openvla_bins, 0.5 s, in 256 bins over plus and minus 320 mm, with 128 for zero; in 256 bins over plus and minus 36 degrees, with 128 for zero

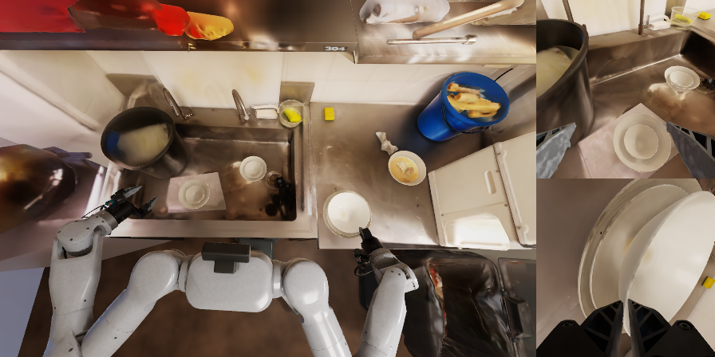R 382 211 861, -2 -41 91, -43 -82 -38, 2. L -478 61 829, 38 -51 77, 89 44 -14, 83. Camera 1140, 0 -30 -95

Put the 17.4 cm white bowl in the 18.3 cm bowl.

128 129 132 128 128 128 0 128 128 128 128 128 128 255
